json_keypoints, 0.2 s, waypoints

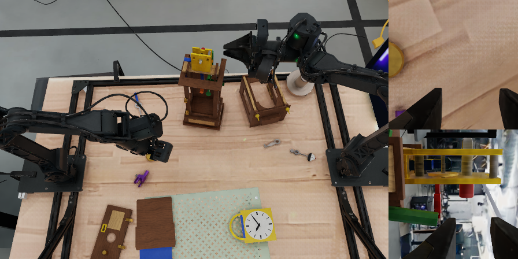R 238 -71 350, 6 100 1, 1 -1 100, 20. L 37 148 119, 4 -38 -92, -39 -86 33, 33. Camera -287 1 1009, 41 3 -91, -1 -100 -4
{"right": {"points": [231.4, -190.9, 348.9, 237.9, -70.8, 330.4, 238.2, -71.3, 370.1]}, "left": {"points": [32.2, 193.3, 229.7, 27.0, 125.1, 127.6, 47.6, 170.8, 109.9]}}

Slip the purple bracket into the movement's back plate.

{"right": {"points": [231.5, -190.9, 348.8, 238.1, -70.8, 330.3, 238.4, -71.3, 369.7]}, "left": {"points": [54.2, 201.4, 212.4, 30.7, 141.8, 107.5, 50.3, 188.5, 90.2]}}
